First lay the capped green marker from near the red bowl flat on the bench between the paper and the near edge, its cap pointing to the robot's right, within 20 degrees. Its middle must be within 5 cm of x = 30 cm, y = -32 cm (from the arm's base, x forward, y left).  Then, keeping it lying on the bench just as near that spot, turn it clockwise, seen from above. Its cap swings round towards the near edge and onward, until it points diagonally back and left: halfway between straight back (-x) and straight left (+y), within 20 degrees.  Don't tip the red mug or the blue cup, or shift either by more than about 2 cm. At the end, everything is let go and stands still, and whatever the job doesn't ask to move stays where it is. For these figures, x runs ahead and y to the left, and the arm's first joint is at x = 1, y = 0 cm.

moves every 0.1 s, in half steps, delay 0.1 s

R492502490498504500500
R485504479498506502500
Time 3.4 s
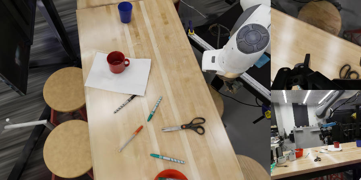C563 R579678350516596523557510418088e641569421

R464508451494518504500
R443512422492528504500
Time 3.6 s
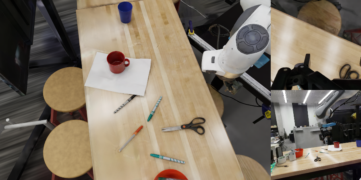C563 R579678349516596522556510418088e640569421

R420518391488538506500
R404524371486544506500
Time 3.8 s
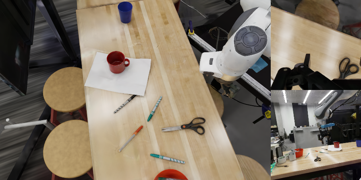C563 R574679343515597518549508413088e636569417

R395532360486548506500
R391538354486550506500
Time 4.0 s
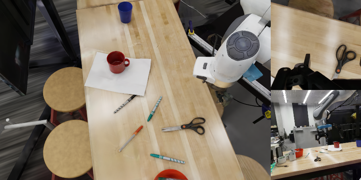C563 R567681334514598512539506408088e630570412

R391542352488550506500
R393544352488550508500
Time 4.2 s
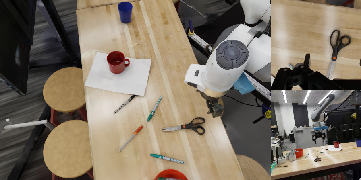C563 R562683327513599508530504405088e625571407

R393548352488550510500
R395552354490550510500
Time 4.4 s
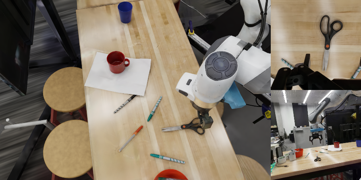C563 R554686317511599503518501402088e618574401

R397560356490550512500
R399568359492548514500
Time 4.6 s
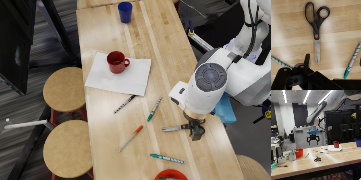C563 R547690308509600499505498400088e611578394

R410568377494542514500
R421564395496538512500
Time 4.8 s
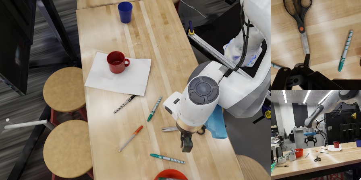C563 R540697296505600495491495401088e605584387

R439548422498528510500
R450532444500520510500
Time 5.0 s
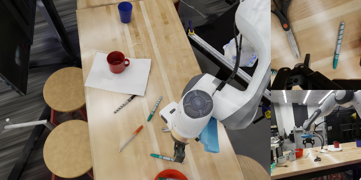C563 R536702291503600494483494402088e601588382

R465512465500512508500
R475500477500508506500
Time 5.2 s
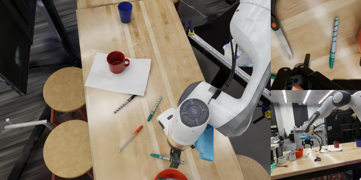C563 R534704288502600493481494402088e599590380

R482492485500506506500
R484490489500504506500
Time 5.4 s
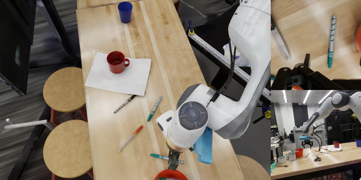C563 R533705287501600493479494402088e599591379

R486492492
R488494492
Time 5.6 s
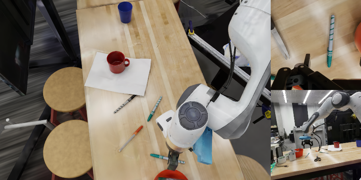C563 R532704287500600493479493403088e599592379

R490496494
R494498494
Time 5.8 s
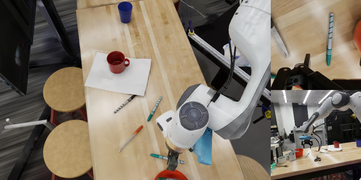C563 R532704286499600493478493403088e599592379

R496500496
hold
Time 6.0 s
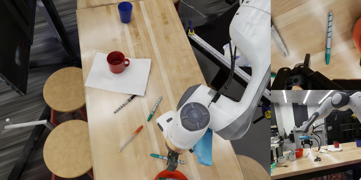C563 R532704286499600493478493403088e599592378

hold
hold
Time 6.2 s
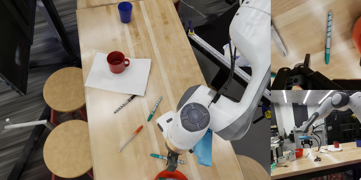C563 R531704286498600493478493403088e599592378

hold
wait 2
R490506506498500500460
